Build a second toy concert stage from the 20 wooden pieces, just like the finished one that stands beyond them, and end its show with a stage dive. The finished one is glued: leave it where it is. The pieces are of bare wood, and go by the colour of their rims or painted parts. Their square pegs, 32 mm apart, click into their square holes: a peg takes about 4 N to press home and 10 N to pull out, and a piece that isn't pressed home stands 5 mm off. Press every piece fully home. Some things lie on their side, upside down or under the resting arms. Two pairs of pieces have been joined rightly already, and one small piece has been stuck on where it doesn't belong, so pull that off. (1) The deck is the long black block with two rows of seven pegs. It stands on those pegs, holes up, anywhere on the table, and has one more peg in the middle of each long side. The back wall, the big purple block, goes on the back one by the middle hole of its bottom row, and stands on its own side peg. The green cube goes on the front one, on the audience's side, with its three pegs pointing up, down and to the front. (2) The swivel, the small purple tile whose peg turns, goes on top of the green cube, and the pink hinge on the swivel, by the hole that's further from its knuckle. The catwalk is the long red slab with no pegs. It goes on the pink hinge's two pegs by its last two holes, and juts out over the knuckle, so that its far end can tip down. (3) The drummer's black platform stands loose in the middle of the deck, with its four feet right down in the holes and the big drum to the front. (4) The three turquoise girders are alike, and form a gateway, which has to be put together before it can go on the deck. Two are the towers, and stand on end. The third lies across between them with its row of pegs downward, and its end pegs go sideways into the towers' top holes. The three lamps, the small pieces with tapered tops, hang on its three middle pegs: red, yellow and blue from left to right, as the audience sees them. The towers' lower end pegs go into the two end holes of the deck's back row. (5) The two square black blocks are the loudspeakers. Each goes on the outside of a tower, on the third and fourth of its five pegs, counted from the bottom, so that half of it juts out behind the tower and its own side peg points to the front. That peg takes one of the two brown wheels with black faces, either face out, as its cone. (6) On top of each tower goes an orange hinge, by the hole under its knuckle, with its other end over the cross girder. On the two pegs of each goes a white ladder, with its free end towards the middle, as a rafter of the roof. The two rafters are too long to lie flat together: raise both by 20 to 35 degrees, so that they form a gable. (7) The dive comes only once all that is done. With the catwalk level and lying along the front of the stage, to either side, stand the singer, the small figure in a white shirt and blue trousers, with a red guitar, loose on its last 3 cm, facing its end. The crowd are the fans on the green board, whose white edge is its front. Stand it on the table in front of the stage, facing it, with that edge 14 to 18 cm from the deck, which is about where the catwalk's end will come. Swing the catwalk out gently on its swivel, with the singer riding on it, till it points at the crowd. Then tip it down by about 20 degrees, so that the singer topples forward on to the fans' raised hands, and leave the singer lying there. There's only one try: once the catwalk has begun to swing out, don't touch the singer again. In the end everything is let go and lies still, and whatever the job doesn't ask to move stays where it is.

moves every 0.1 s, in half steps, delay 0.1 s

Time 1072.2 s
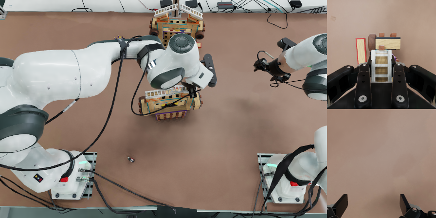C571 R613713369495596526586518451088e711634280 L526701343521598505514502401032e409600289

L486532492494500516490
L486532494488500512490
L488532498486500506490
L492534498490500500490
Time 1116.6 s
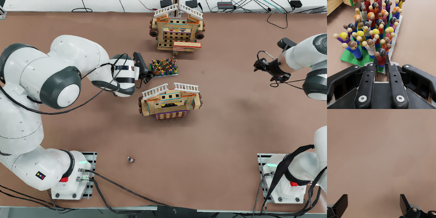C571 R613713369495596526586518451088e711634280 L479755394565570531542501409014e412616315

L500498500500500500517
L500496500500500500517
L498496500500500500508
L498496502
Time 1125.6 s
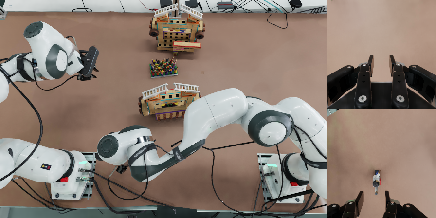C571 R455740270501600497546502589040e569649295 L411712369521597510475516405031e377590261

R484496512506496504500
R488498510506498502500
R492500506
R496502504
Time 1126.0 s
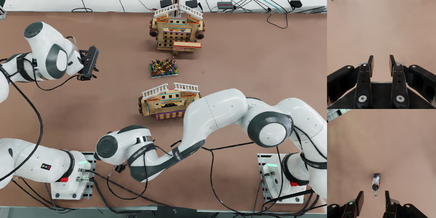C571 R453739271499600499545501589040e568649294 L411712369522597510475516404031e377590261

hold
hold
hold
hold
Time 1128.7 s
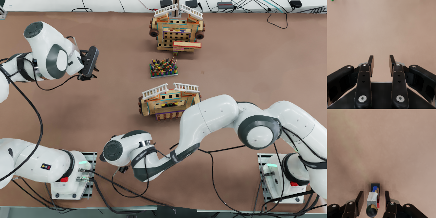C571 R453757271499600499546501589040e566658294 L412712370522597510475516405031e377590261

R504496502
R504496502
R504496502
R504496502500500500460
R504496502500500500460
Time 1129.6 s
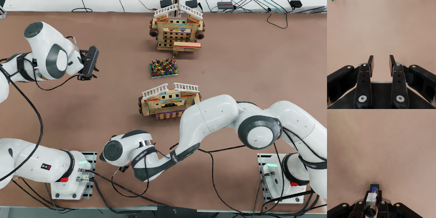C571 R453757272499600500546501589017e566657294 L412712370522597510475516405031e377590261

R504500500500500500483
hold
hold
hold
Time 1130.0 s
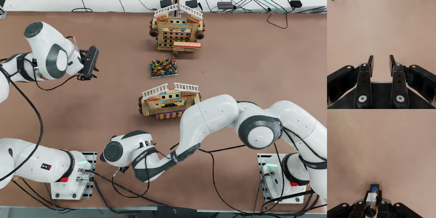C571 R453757271499600500546500589017e566657294 L412712370522597510475516405031e377590261

hold
hold
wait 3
R500468498
R502438500
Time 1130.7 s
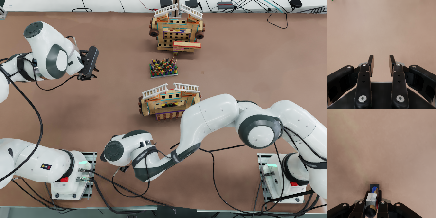C571 R453757272499600500546500589017e567656295 L412712370522597510475516405031e377590261

R512392510
R526356520
R540334528
R548328530496500494490
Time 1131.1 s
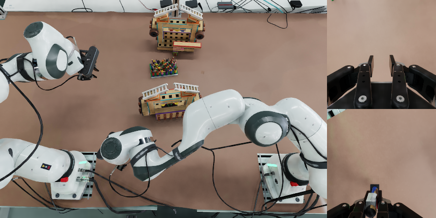C571 R453739275497600501547500589017e570648296 L412712370522597510475516405031e377590261

R552328528496502494490
R552334526496502494490
R548336524494506494490
R546338524494510496490
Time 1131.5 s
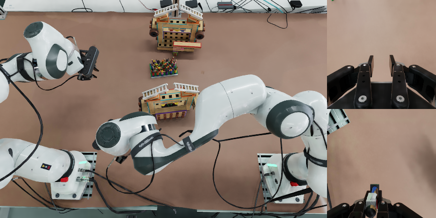C571 R459713281498600503550499587017e577635299 L412712370522597510475516405031e377590261

R542336524494516496490
R538334524492520496490
R538332526492526498490
R534330528490528498490
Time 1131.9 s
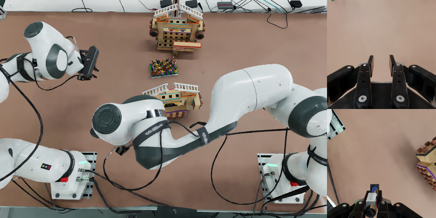C571 R464692286499600504556497583017e583625298 L412712370522597510475516405031e377590261

R550348548490532500490
R565366567488534500490
R585408591488534500490
R603444609488534500490
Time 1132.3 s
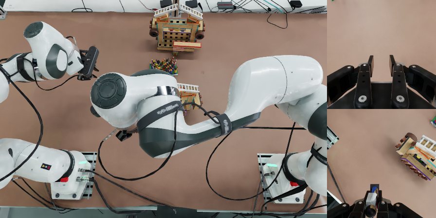C571 R473668296499600505571498570017e591617298 L412712370522597510475516405031e377590261

R615476617490532500490
R621494617492532500490e626436525
R619498613494532502490e622436507
R617494611496532502490
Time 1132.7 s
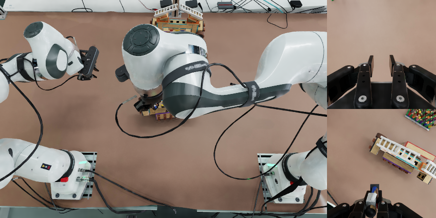C571 R491666317500600501583499556017e607609303 L412712370522597510475516405031e377590261

R615488609498530504490
R613482609498530504490
R609482609498528506490
R605482611498526506490
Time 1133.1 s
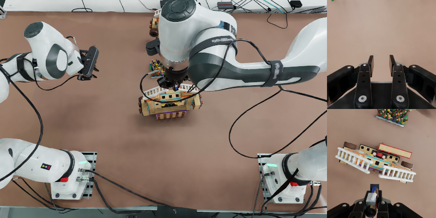C571 R508668334502600501591498542017e621603303 L412712370522597510475516405031e377590261

R595506605500524508490
R585530599500522508490
R563570575500520508490
R544600554500518508490
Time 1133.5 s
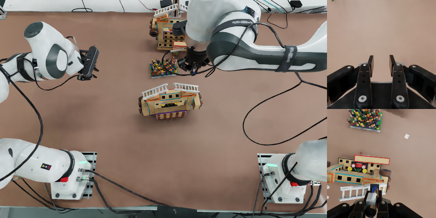C571 R525674352502600501597497526017e631600302 L412712369522597510475516405031e377590261

R524620536498512508490
R514628530500508508490
R502628528502504506490e496520532
R492628528502500508490e492530548
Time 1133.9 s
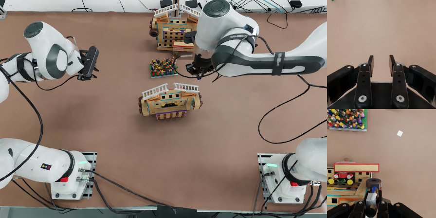C571 R535700358503600500598497517017e635601304 L412712369522597510475516405031e377590261

R474614520502498508490
R460602512500496510490
R452582508498496510490
R448570508498496510490
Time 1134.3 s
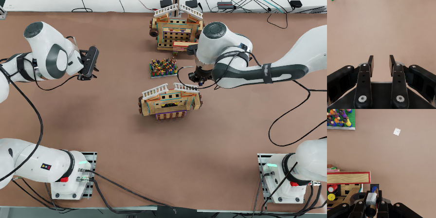C571 R539719359504600502598496517017e634604308 L412712369522597510475516404031e377590261

R448538510498496510490
R450514512498496510490
R452494514500496510490
R454484516500496510490
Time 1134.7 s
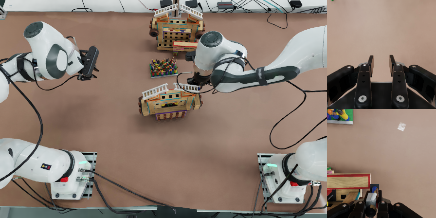C571 R538726359503600500598497517017e633607313 L412712369522597510475516404031e377590261

R454482516502496510490
R456482516500496508490
R460484514500496508490
R468488512498498506490
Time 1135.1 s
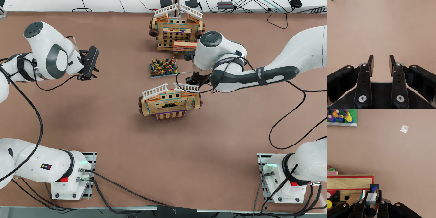C571 R535725360501600502598499518017e633607313 L412712369522597510475516404031e377590261

R482494508
R494500504
hold
R504500498
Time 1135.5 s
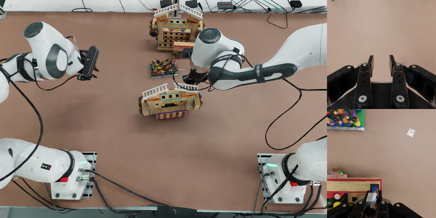C571 R532724361498600501598502518017e632609315 L412712369522597510475516404031e377590261

R504498498
R504496498
R504496498
R504496498
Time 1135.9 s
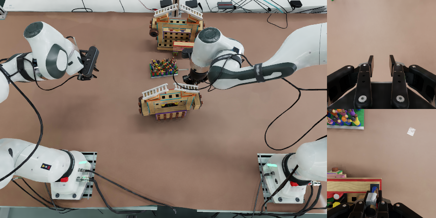C571 R532725361498600500598502518017e632609316 L412712369522597510475516404031e377590261

R504496498
R504496500
R504496500
R504496500
R504496500
R506502502502498498490
R506506502
R506512502
R504516502
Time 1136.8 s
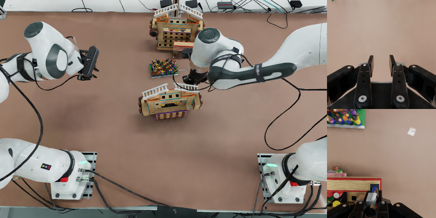C571 R532725361499600500598501519017e632609316 L412712369522597510475516404031e377590261

R504520500
R504524500
R502526498
R500528498
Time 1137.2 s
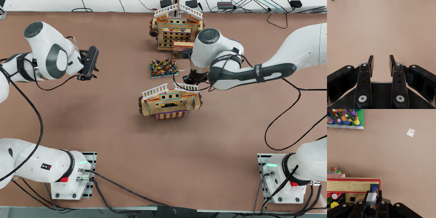C571 R533725361500600501598500520017e632609316 L412712369522597510475516404031e377590261

R498526498
R496526496
R494524496
R494524496
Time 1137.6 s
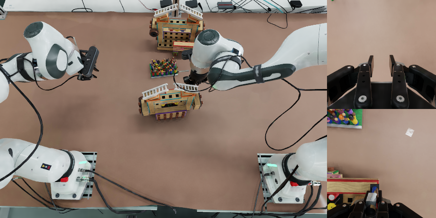C571 R533726361501600501598499520017e632610316 L412712369522597510475516404031e377590261

R492524498
R492524498
R490524498
R490524496
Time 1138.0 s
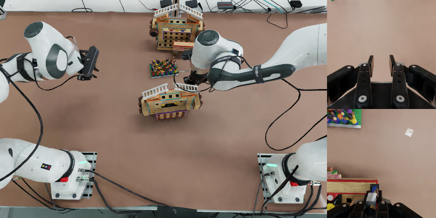C571 R534727361501600501598499520017e632610316 L412712370522597510475516405031e377590261

R490522496
R490522496
R490522496
R490522496
R490520496
R492514496
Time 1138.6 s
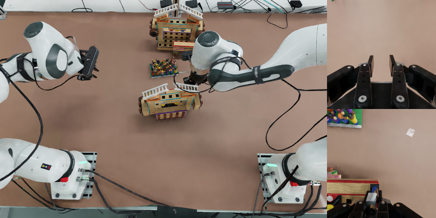C571 R533729361500600501598500521017e631610317 L412712370522597510475516405031e377590261

R494506498
hold
R500496502
R500494504
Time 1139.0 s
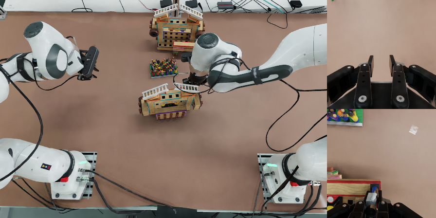C571 R532730360499600500598501520017e631611318 L412712369522597510475516405031e377590261

R500494504
R500494504
R500494504
R500496504
R502496502
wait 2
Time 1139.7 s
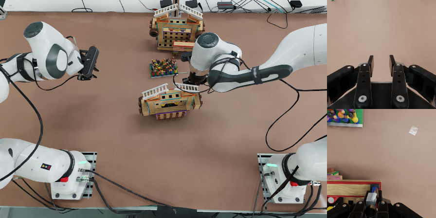C571 R532730361499600501598501519017e631611318 L412712369522597510475516405031e377590261

hold
R502498500
R502500500
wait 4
R502498500502500498519
R504498500502500498519
R504498500500500498519
R504498500500500498511
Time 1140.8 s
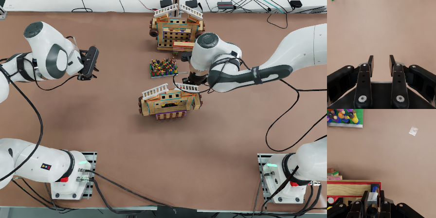C571 R532730361499600501598501520030e631611318 L412712369522597510475516405031e377590261

hold
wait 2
R500490500
R500482500
R500470500
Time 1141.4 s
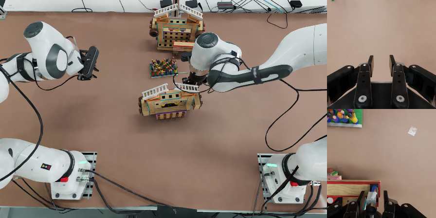C571 R532729361500600501598500520035e631611317 L412712369522597510475516405031e377590261

R502462498
R504458496
R506458494
R508462492
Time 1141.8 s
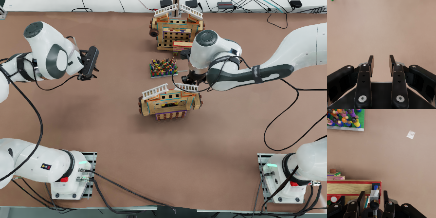C571 R531725362501600503598499520035e631610316 L412712369522597510475516405031e377590261

R508468492
R508474492494500504500
R508480490494500504500
R508486490494498504500
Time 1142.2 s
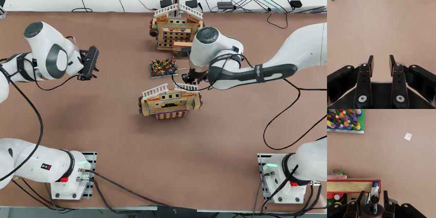C571 R531721362501600504598498519035e632608314 L412712369522597510475516405031e377590261

R508490490494498502500
R508494488492498502500
R508494488492498502500
R508494490494498502500
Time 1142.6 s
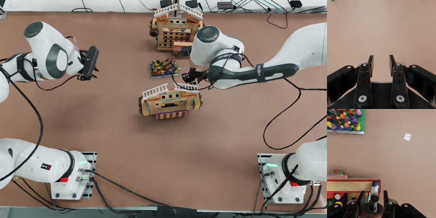C571 R532720362501600504598498519035e632608314 L412712369522597510475516405031e377590261

R506494490494498502500
R506494492
R506496494
R506500496
